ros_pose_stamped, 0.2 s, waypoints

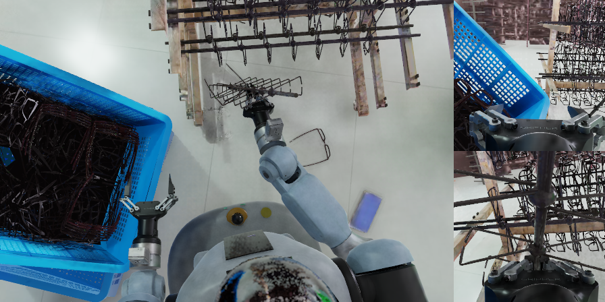R 522 -124 468, 91 4 -41, -3 -99 -14, 9. L 302 205 558, 95 -16 -27, -17 -99 0, 104. Camera 171 21 1525, 15 -3 -99, -21 -98 0
right_pose: {position: {x: 0.5215, y: -0.1243, z: 0.4676}, orientation: {x: -0.839, y: 0.049, z: -0.539, w: 0.053}}
right_gripper: {position: 0.0092}
left_pose: {position: {x: 0.3021, y: 0.2049, z: 0.5581}, orientation: {x: 0.793, y: -0.066, z: 0.604, w: 0.052}}
left_gripper: {position: 0.1036}

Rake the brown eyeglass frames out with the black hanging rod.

right_pose: {position: {x: 0.5203, y: -0.1235, z: 0.4431}, orientation: {x: -0.841, y: 0.047, z: -0.536, w: 0.052}}
right_gripper: {position: 0.0000}
